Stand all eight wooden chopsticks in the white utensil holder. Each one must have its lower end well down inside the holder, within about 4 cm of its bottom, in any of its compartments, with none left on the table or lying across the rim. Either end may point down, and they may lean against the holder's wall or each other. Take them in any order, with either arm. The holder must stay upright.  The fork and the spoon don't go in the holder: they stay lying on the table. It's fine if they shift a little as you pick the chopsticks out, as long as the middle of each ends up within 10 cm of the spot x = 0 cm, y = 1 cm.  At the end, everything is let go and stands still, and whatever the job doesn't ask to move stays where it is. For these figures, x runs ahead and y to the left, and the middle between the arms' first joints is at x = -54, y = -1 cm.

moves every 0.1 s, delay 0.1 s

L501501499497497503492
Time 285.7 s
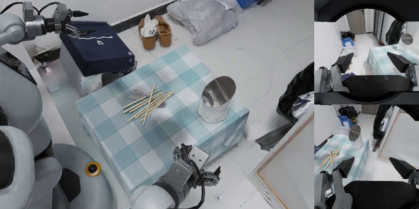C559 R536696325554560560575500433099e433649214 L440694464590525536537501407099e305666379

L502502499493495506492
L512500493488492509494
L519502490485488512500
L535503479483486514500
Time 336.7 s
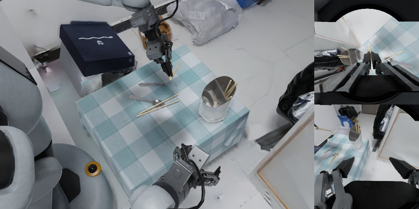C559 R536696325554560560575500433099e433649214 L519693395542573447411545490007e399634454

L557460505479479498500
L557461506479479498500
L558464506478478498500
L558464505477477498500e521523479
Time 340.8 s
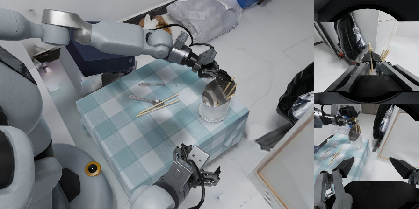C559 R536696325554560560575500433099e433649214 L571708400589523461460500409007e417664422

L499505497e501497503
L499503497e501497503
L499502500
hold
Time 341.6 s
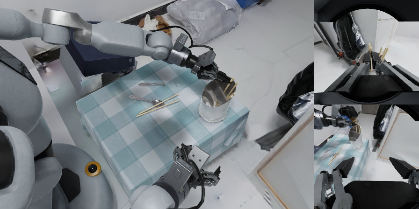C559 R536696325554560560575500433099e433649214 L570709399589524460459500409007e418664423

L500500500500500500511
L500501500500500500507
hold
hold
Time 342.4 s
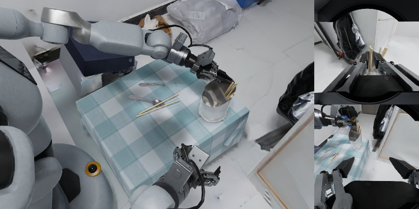C559 R536696325554560560575500433099e433649214 L567708401588524460458501409017e415663426

L466496500514515500500
L464497500519520500540
L463499498522524500540
L461504497523524500535
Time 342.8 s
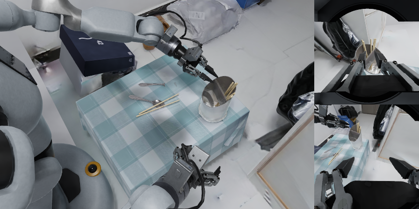C559 R536696325554560560575500433099e433649214 L551709400574537445435522427047e408657437

L460507497523524500516
L457511494522524501506
L457512494522524501500
L456515493523525501500
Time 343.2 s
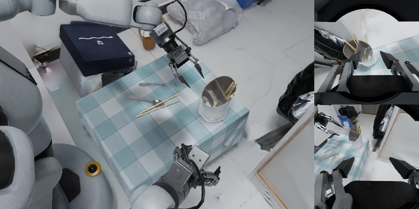C559 R536696325554560560575500433099e433649214 L533714399553558438416540464062e406648444

L456516492523525500500
L456517491522524500500
L455520491522524501500
L456520489522525501500e497493505
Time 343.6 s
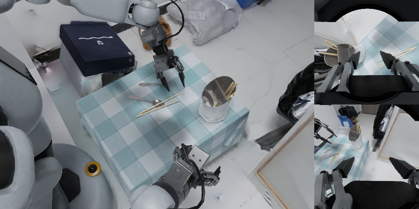C559 R536696325554560560575500433099e433649214 L515723398532578446411544510062e404641449

L458521489522525501500e498496503
L460522488522525501500
L460524489522525501500
L465523489522525500500
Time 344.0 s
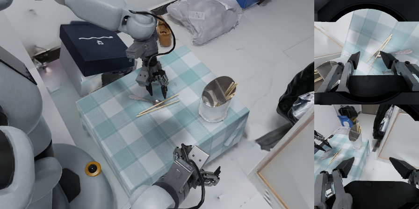C559 R536696325554560560575500433099e433649214 L498733396516593467422532554062e405638450

L466524489522525501500
L472521489519523501500
L478518492517520501500
L484514496514515501500e510506492
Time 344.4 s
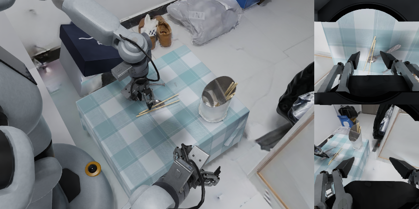C559 R536696325554560560575500433099e433649214 L487743394509599492445511582062e409638448

L488512496511512501500e508508492
L492509497507508500500
L495505496504505500500
L498502499
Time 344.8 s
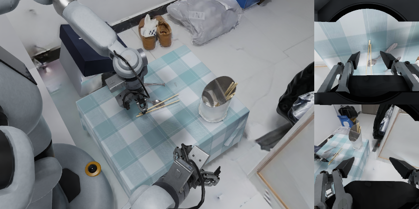C559 R536696325554560560575500433099e433649214 L483746394508600503455501589062e412639445

hold
hold
hold
L499506500501501498463
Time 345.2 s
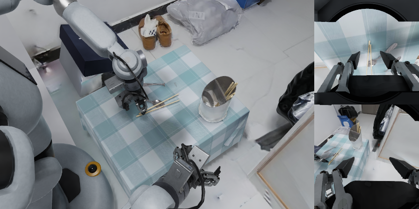C559 R536696325554560560575500433099e433649214 L483746393508600503456501590062e412640445

L499510500502501497463
L498519500502500496474
L501525501502500494492
L499525501501500497500
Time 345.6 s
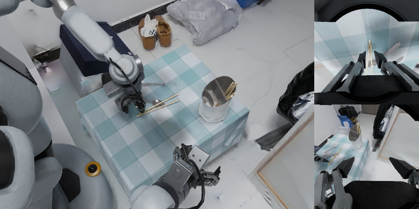C559 R536696325554560560575500433099e433649214 L485753394516599506457501590027e412642444

L499521502
L503513502
L502509501
L501504501
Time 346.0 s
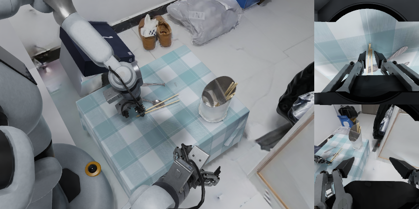C559 R536696325554560560575500433099e433649214 L484759394516599506457501590027e411645443

hold
L500502500500500500474
L500502500500500500474
L499502500500500500484
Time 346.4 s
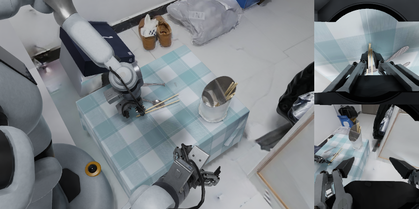C559 R536696325554560560575500433099e433649214 L485759394516599507457501590004e411646443

hold
hold
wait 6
L500493500
L500486500
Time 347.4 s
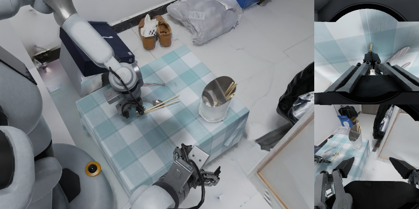C559 R536696325554560560575500433099e433649214 L484759394516599506457501590004e411645443

L506469501496496500497
L513455501493493499497
L525443503486485498497
L529439501478479498497
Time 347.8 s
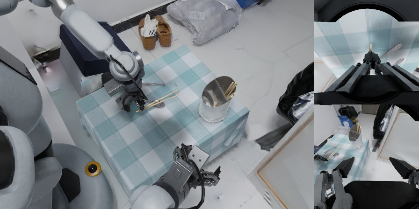C559 R536696325554560560575500433099e433649214 L487745392514599495446512583004e408641447

L537437507476476498497e480495511
L540439507476475498497e485500507
L543442506476475498497
L544444508476475499497
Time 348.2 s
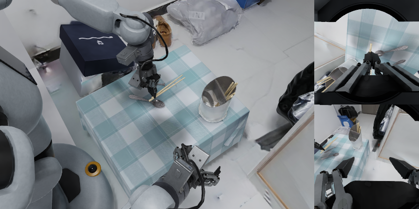C559 R536696325554560560575500433099e433649214 L502720392522592466422537550004e403639450

L548444509476475499497
L551444510477475499497
L553446508477475499497
L554447507476476498497e511513489
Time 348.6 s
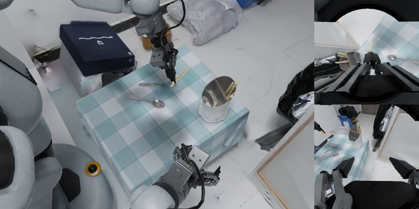C559 R536696325554560560575500433099e433649214 L522697393538576447412547504004e405640449

L553450508476476498497e512516487
L553453507475475499497
L553456506475475499497
L553459506474475499497
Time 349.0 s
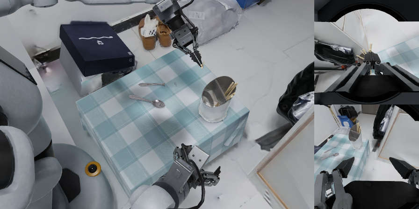C559 R536696325554560560575500433099e433649214 L544677395560554441420540456004e410646443

L550466506474476499497
L549469506475476499497
L542476504478478500497
L535481502480481499497
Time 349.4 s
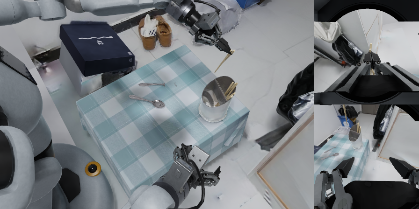C559 R536696325554560560575500433099e433649214 L565665396580534450442518420004e415653435

L526487502484485499497
L520492502487489499497
L513492502491493499497
L507495502494495500497e502498501
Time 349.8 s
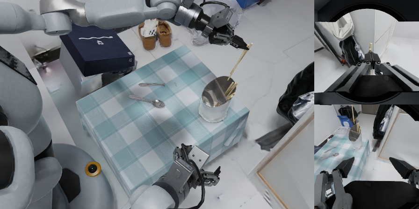C559 R536696325554560560575500433099e433649214 L574662397588525459457502410004e419658428

L504496502497497500497e500495505
L501497501
L501494500
L501495500
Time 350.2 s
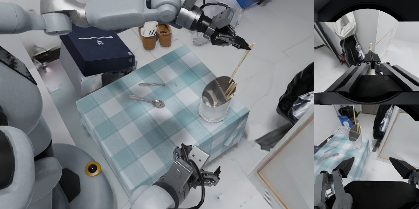C559 R536696325554560560575500433099e433649214 L574662397589525461460499409004e419658428

L501495500
L500495500
L500496500
L500497501
hold
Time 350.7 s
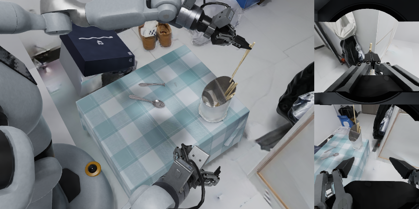C559 R536696325554560560575500433099e433649214 L574661397589524460459499409004e419658428

hold
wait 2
L497505501
L495511503
L494525503
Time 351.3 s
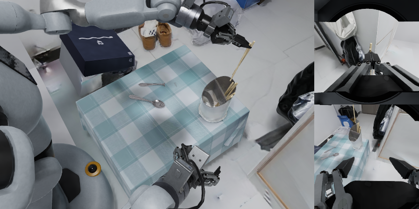C559 R536696325554560560575500433099e433649214 L574662398589523460459500409004e418658428

L494535502
L494546501e491507500
L494550502e493507500
L495553503
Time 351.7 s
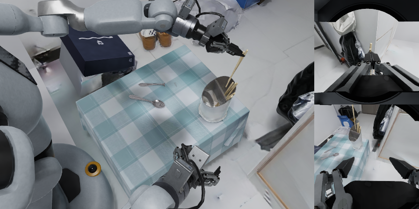C559 R536696325554560560575500433099e433649214 L572676399589523460459500409004e415662427

L495553502
L495553500
L495552500
L496546501
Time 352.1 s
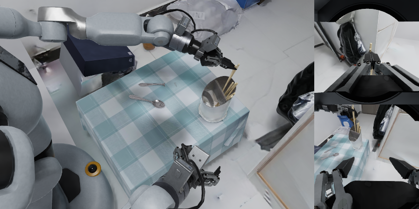C559 R536696325554560560575500433099e433649214 L570695400589523460459500409004e414665424

L497540501
L498529500
L497523500e503498499
L498514499e502496502
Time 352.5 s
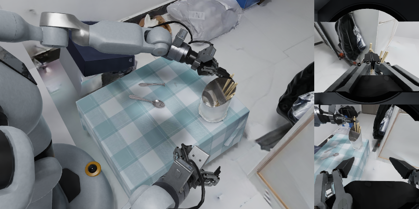C559 R536696325554560560575500433099e433649214 L569707400589523460459499409004e416666422

L499510501
L500503502
L500503500
L500501498
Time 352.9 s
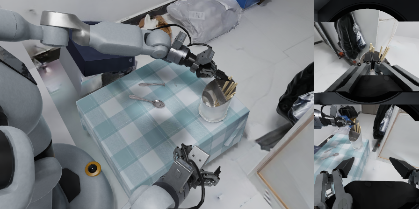C559 R536696325554560560575500433099e433649214 L569709401589524461460499409004e416666422

L500501498
L500501498
L500501498
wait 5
L500500500500500500514
L500500500500500500511
L500500500500500500508
hold
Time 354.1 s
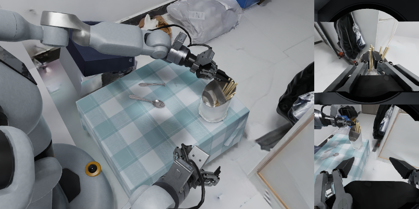C559 R536696325554560560575500433099e433649214 L569709400589524460459499409013e416666422

hold
hold
hold
L494496502
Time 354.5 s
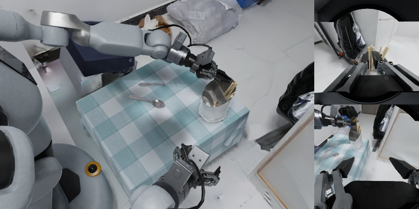C559 R536696325554560560575500433099e433649214 L569709400589524460459499409013e415666423

L487492505
L476484510500500500540
L469479513500500499540
L463470514500501498540
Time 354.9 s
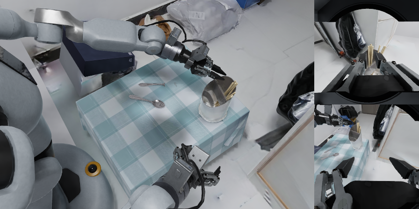C559 R536696325554560560575500433099e433649214 L561704405589525461460500408043e406666429

L458467514500501499527
L463470512500501499516
L471475507500501499507
L480484503
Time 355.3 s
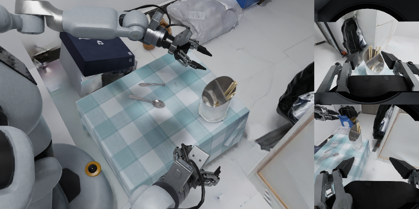C559 R536696325554560560575500433099e433649214 L546694411589524460459500409070e391666438

L487490503
L494495501
L498499501
hold
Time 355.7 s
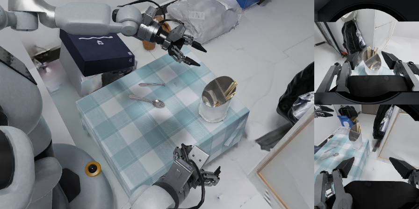C559 R536696325554560560575500433099e433649214 L543691412588524460459500409070e387665440

hold
hold
hold
hold
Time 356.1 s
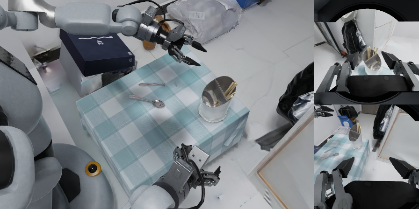C559 R536696325554560560575500433099e433649214 L543691412588524460459500409070e387665440

hold
hold
hold
hold
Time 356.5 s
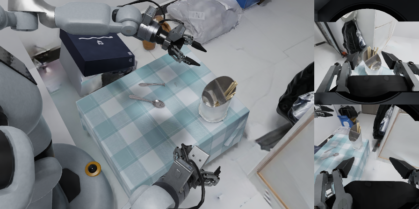C559 R536696325554560560575500433099e433649214 L543691412589524460459500409070e387665440

hold
hold
hold
hold
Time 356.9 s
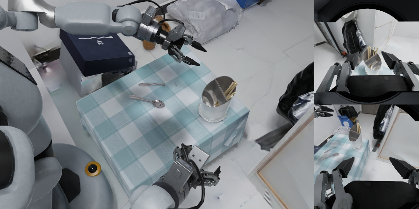C559 R536696325554560560575500433099e433649214 L543691412589524460459500409070e387665440

done
